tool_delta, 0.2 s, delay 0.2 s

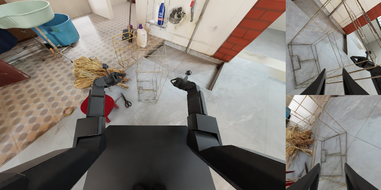R 246 515 420, -43 54 72, 80 59 3, 40. L -137 414 393, 71 27 65, 57 -76 -31, 28. Base. Camera 773, -1 87 50, 100 1 0

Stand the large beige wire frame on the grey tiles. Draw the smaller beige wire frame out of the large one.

R501492510512497514501 L507523509490509472501 B500500500
